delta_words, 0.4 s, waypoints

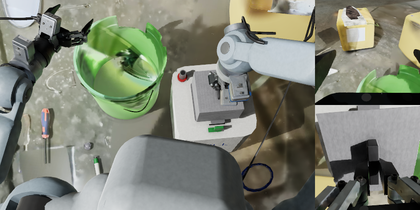R 182 1076 417, -1 100 10, -100 0 -9, 14. L -219 931 583, 41 30 86, 90 0 -44, 101. Camera 1450, 0 95 32, 100 0 0

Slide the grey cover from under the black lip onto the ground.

R right 8 up 75 away 1 tipaway 1 cw 1 close 14
